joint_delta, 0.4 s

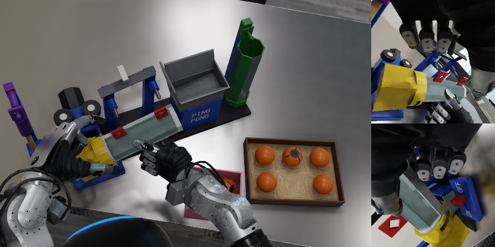R joints -17 -18 1 -14 58 34 -15, 339 -92 104, 62 64 46, -67 11 74, 46, tips 8 -74 140, 8 -139 138, 15 -88 86, 26 -93 78, 38 -100 70. L joints -42 17 -12 -32 34 42 -44, 310 -26 179, -13 -90 -42, 99 -16 4, 67, tips -3 63 132, -3 154 130, 11 95 81, 26 99 78, 41 103 69. Camera 2 12 865, 40 -24 -89, -34 -94 9

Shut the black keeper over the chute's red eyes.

R470498500539494489515454t500500500i500501500m500500500r500500500 L501503501503501503497504t500500500i500500500
